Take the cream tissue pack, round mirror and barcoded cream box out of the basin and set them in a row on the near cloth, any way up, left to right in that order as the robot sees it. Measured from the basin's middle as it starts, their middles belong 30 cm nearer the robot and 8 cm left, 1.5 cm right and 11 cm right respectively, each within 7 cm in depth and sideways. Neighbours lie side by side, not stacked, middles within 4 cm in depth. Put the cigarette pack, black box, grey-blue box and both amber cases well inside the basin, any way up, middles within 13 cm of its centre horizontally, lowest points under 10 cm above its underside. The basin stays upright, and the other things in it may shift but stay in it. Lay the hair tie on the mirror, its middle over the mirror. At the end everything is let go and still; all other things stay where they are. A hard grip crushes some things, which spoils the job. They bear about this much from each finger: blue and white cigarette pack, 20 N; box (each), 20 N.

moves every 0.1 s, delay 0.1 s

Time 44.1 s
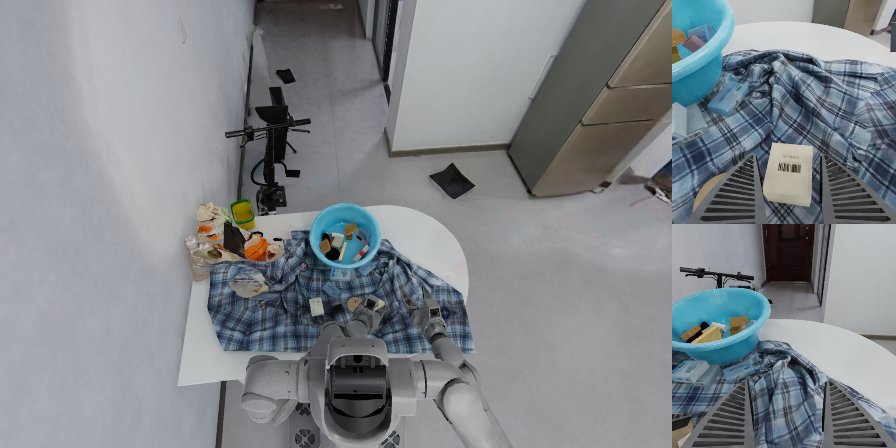C556 R576819388483544588598499519077e602768229 L541845384534571562588499452064e441802294

L462496494502514500480
L460499493502518500480
L456499497502520501492
L456500496501522502500
L453501498500523503500
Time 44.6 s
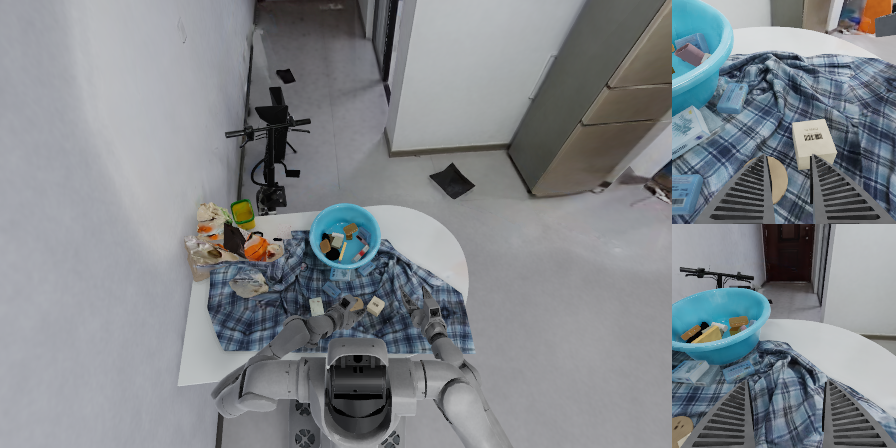C556 R576819388483544588598499519077e602768229 L523844381554569549568498427044e409783298

L453502498499523504500e446416519
L449506500499521505500
L447507503500520505500
L458511504499513505500
L469513506500507504500e498492499
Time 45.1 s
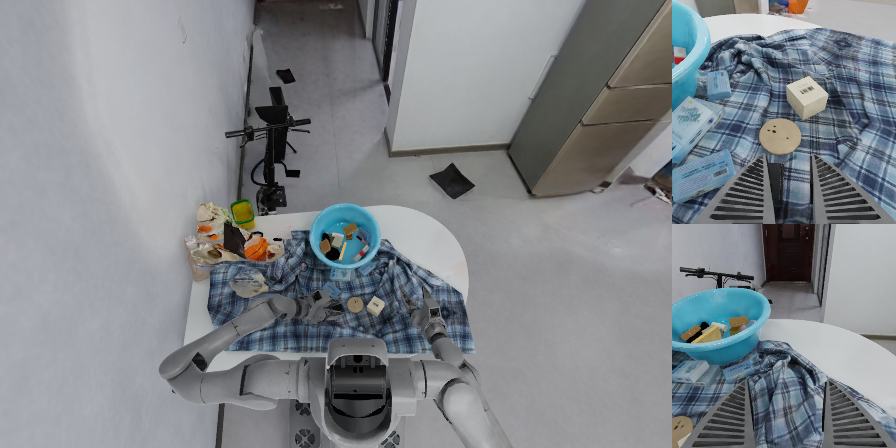C556 R576819388483544588598499519077e602768229 L502846378564573525538498408044e390753304

L486507504500503502500e500504496
L498505499
L500501499
L498500501
L498500501
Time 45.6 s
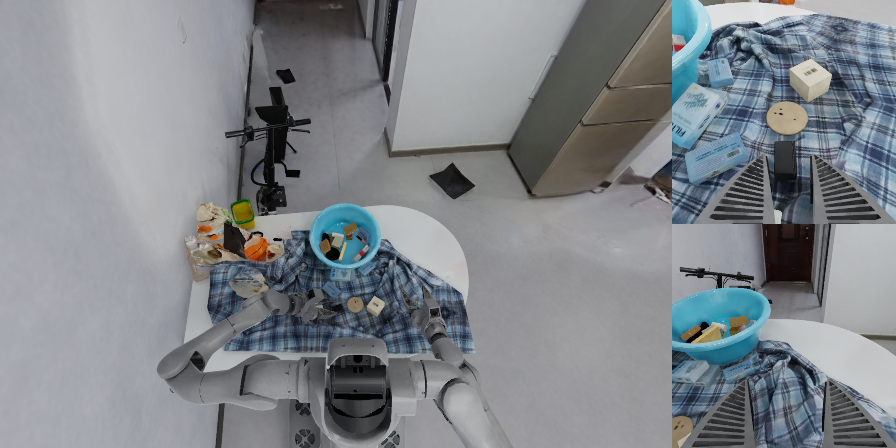C556 R576819388483544588598499519077e602768229 L499848379563574523536499407044e390754305

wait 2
L504508503
L508516506500498500500
L511517509500498499495
L512517509501499499495
L511512507501500500495
L509506506
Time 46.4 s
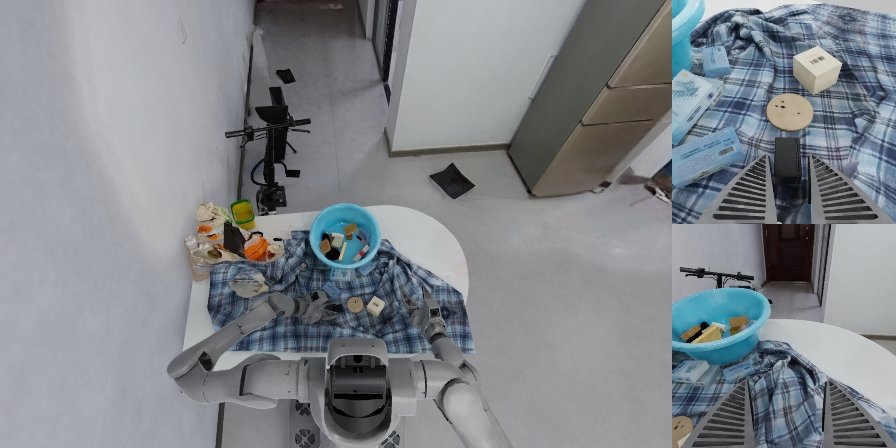C556 R576819388483544588598499519077e602768229 L503857381563574524537498407038e393760306

L504502505501500500495
L501500503500500500495
L500500501500500500495
L500500501500500500495
L500500500500500500495
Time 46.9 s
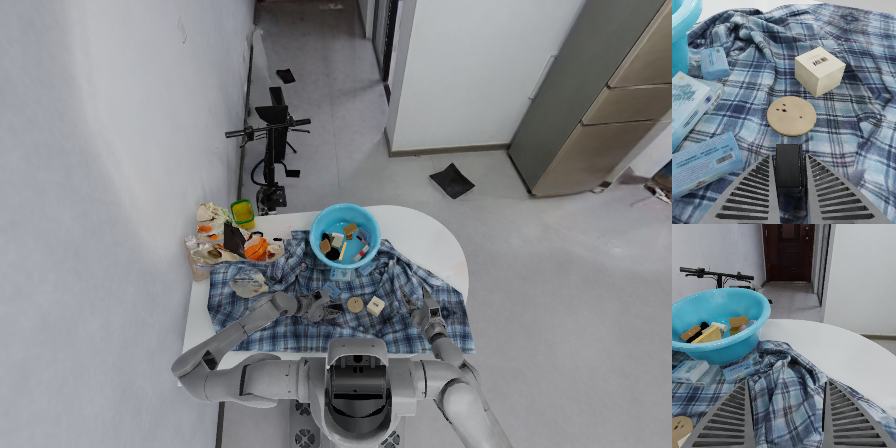C556 R576819388483544588598499519077e602768229 L504858382563574524537499407029e394763307

hold
hold
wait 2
L500494500500500500495
L500487500500500500495
L501479500500500500495
